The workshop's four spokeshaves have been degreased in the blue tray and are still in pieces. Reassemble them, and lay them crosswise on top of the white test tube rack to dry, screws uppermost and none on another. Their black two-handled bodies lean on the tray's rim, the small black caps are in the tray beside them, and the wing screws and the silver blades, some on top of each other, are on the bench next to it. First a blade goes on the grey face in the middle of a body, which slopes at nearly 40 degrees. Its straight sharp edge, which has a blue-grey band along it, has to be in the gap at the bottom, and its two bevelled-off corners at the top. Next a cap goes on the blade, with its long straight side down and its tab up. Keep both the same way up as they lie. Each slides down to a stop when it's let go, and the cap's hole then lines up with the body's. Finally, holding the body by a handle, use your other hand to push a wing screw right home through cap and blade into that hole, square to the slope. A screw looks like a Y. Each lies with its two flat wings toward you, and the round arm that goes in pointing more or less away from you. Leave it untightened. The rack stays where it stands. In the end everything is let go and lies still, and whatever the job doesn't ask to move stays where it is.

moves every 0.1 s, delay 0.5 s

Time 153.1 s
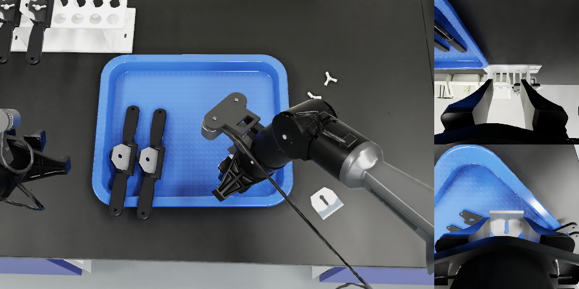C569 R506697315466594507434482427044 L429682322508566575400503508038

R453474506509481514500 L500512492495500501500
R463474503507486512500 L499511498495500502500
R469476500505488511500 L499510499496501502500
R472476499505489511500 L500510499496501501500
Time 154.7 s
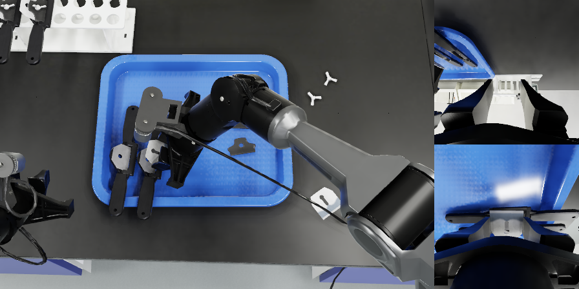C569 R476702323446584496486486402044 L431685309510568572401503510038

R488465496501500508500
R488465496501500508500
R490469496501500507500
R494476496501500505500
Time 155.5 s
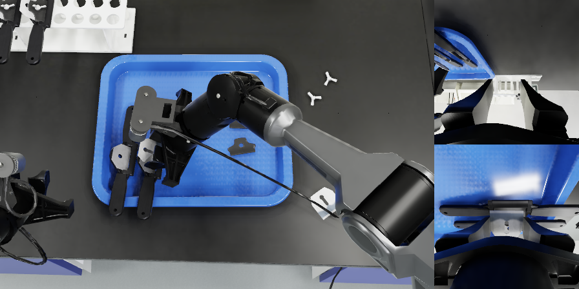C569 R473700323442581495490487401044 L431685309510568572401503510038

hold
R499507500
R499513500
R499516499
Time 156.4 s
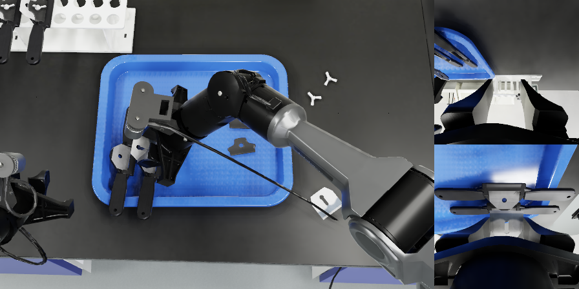C569 R471696322438579495491487401044 L431685309510568572401503510038

R498519501
R499516501
R500514501
R501511501
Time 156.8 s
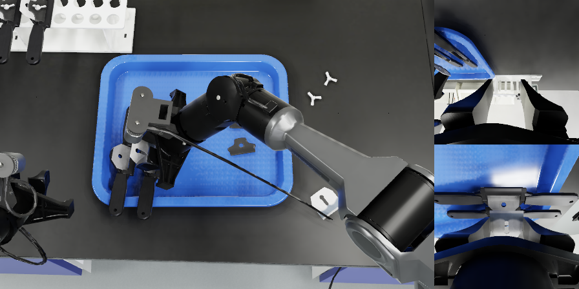C569 R470698322438578495492487401044 L431685309510568572401503510038

R501510501
R501510501
R502510501
R502509500
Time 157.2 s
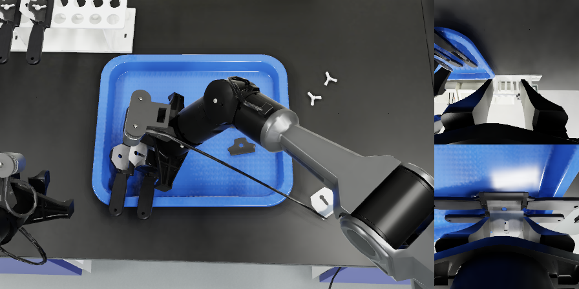C569 R469701322438578495491487401044 L431685309510568572401503511038

R502506500
R501503500
hold
hold
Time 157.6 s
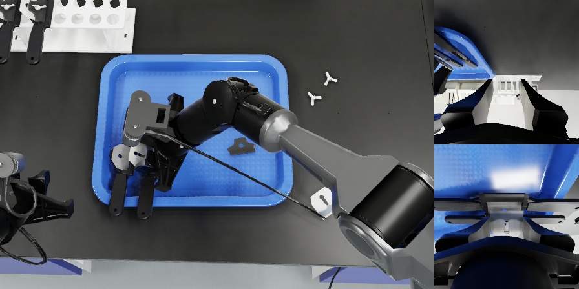C569 R469701322438578495491487401044 L431685309510568572401503511038

hold
hold
R500500499500500500514
R500500499500500500508
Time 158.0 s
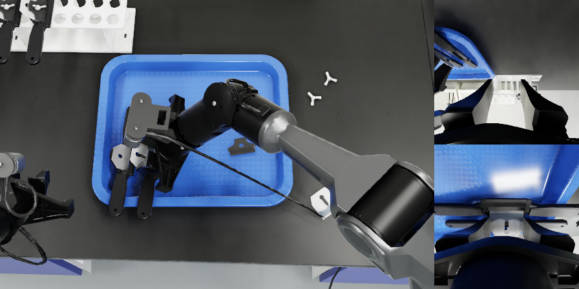C569 R470703322439579495491487401044 L431685309510568572401503511038

hold
hold
R504490502500501500500
R508480504500502499500
R516480508498510497500
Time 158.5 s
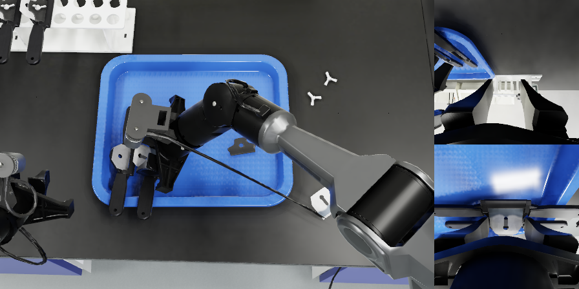C569 R470704322439579495491487401052 L431685309510568572401503511038

R522480513497517495500
R524487515496521494500
R525495515495523493500
R525500517495523492500
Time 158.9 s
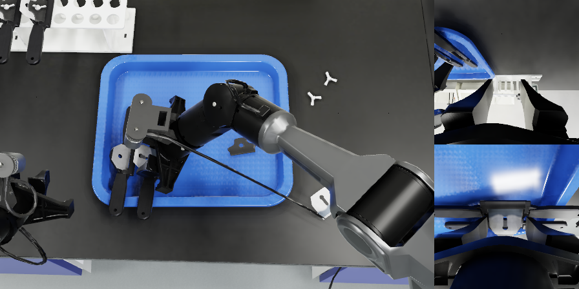C569 R470703322439579495490487401053 L431685309510568572401503511038

R525500519496524493500
R526500521497524493500
R526500521497524493500
R526499522498524493500
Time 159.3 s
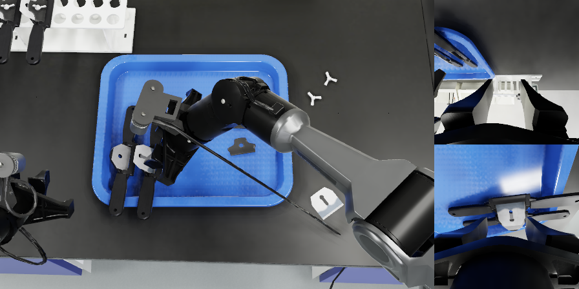C569 R475699324443582501473483405053 L431685309510568572401503511038

R526500521498524492500
R527500521498524492504
R527500520497524492500
R526498521498523492500
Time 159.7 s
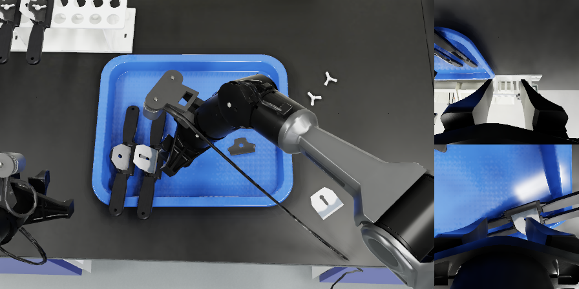C569 R482700327451587507452480415053 L431685309510568572401503511038

R526498522498523491500
R527501523498523491500
R528504523498523490500
R529506522498523490500
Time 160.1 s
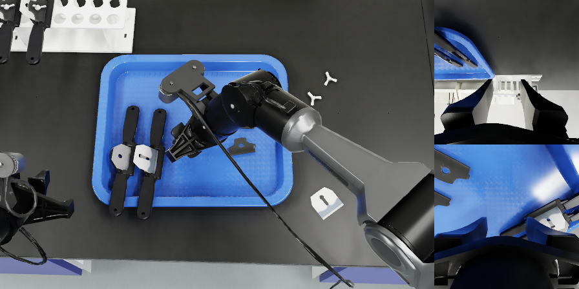C569 R490702332464592514427481434055 L431685309510568572401503511038

R529507522498523490500
R522504518499515492500
R521504517500513492500
R521503516500512492500
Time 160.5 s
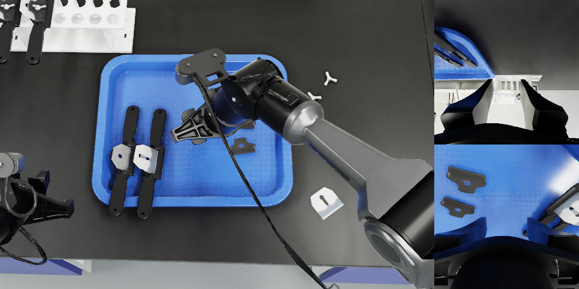C569 R496702336474595516411484457056 L431685309510568572401503511038

R521503516500513491500
R519502515501510492500
R518502514501508493500
R518501513501508493500
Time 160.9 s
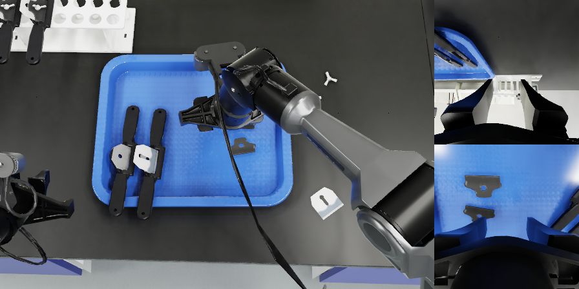C569 R502703339485598515403488478056 L431685309510568572401503511038

R519501514501508493500
R520502514501508492500
R520502514501508492500
R518501512502506493500
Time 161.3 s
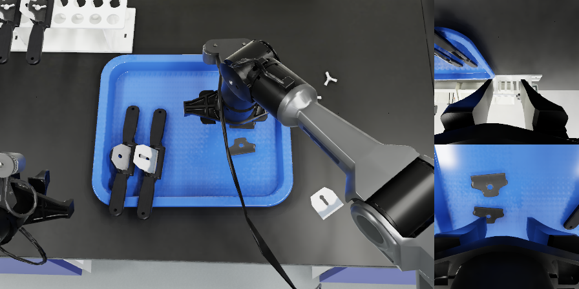C569 R505704341491599513401492491056 L431685309510568572401503511038

R515500510503503494500
R513499509503501494500
R512499509503501494500
R512499509503501495500
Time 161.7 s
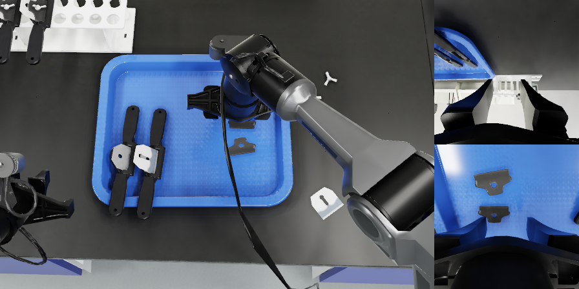C569 R507705343495599512400495500056 L431685309510568572401503511038

R512499509503500495500
R510499507503500495500
R508499505502500497500
R504500503
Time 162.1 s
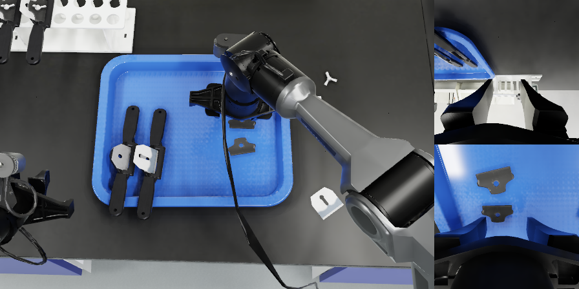C569 R508705344496599511400496503056 L431685309510568572401503511038

R502500501
hold
hold
hold
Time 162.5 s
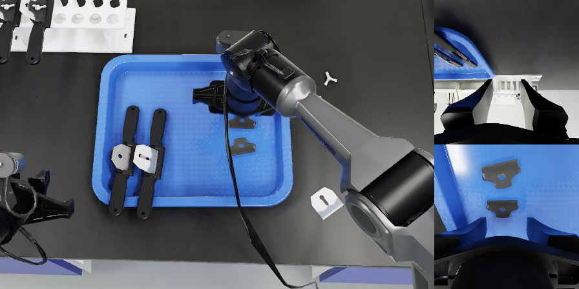C569 R510705345500599514400499504056 L431685309510568572401503511038

R500503495
R500506490
R499505491
R496504493
R495503494
R495502495
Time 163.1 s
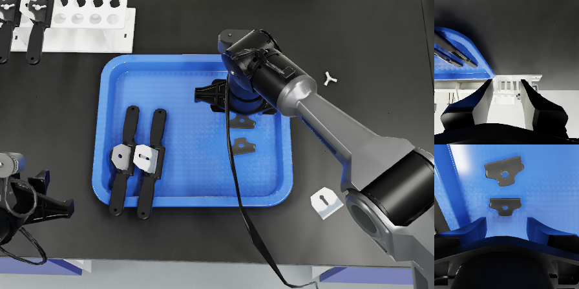C569 R511705346501599514400500504056 L431685309510568572401503511038

R495502497
R495502498
R496503499
R496503499
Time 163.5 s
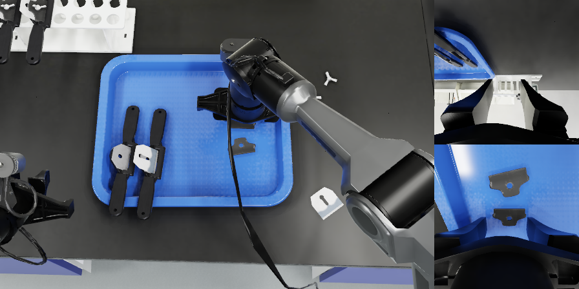C569 R513708343502599512400502504056 L431685309510568572401503511038

R496503499
R496504499
R496503499
R496502499
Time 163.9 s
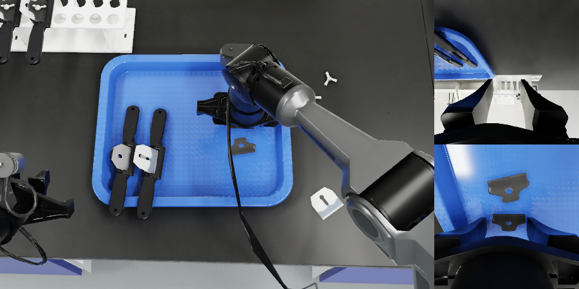C569 R512710342502599512400502504056 L431685309510568572401503511038

R496502499
R496502499
R496502499
R496502499
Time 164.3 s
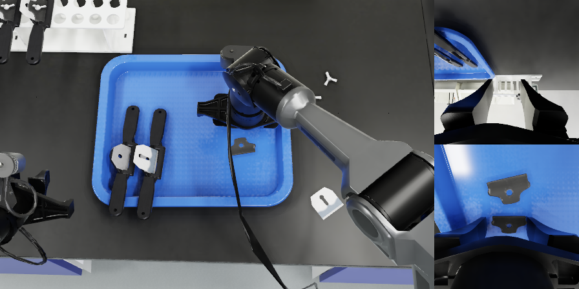C569 R512711342502599513400501504056 L431685309510568572401503511038

R496502499
R497502499
R498502499
R499502499
R499502498
R499502498
